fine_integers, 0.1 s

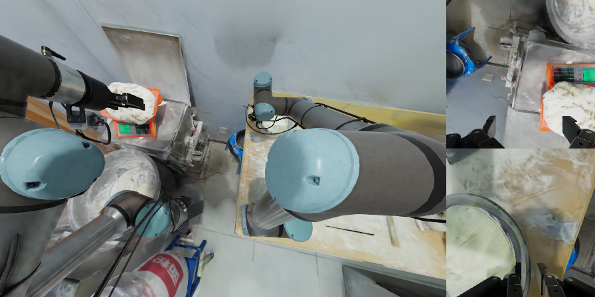R 543 -206 89, 2 -21 -98, -15 97 -21, 24. L 363 338 412, 46 0 -89, -1 100 0, 87. Camera 70 14 754, 39 1 -92, 2 -100 0
54257,-20611,8903,-2451,31118,-3261,2391,36288,33796,41193,-108,26580,29,8747

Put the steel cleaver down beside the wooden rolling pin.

54327,-20190,10916,-2441,31065,-3268,2582,36290,33796,41194,-109,26580,30,8754
